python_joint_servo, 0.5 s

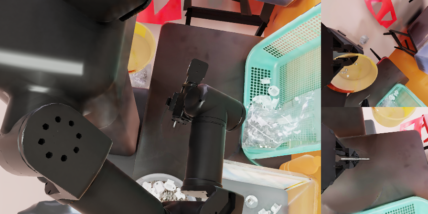R joints -54 -22 92 -108 -83 72 -28, 198 23 34, -7 21 -97, 97 -19 -12, 3. L joints 95 29 -8 -120 57 -26 7, -68 289 55, 52 0 -85, 54 -77 33, 7. Camera 178 -295 990, -4 32 -95, 99 13 0
right.servo_j([-0.944, -0.383, 1.609, -1.892, -1.453, 1.250, -0.481])
right.gripper.move(0.003)
left.servo_j([1.655, 0.502, -0.141, -2.095, 0.988, -0.447, 0.122])
left.gripper.move(0.007)

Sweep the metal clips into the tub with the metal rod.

right.servo_j([-0.989, -0.392, 1.689, -1.880, -1.397, 1.184, -0.410])
right.gripper.move(0.000)
left.servo_j([1.603, 0.624, 0.020, -2.348, 1.124, -0.237, 0.346])
left.gripper.move(0.000)
